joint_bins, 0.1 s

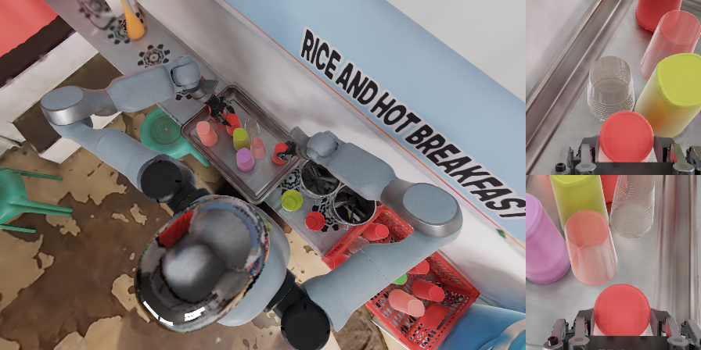R joints -144 -84 83 97 85 -25 -13, 363 152 107, -5 46 -88, 100 10 -1, 51. L joints 148 -15 -90 -108 -29 20 57, 318 388 106, 19 -42 -89, -90 -44 1, 52. Camera 67 -34 1142, 16 16 -98, 69 -73 -1

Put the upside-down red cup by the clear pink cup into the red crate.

136 131 132 131 132 124 124 125 126 125 118 125 130 134 138 121
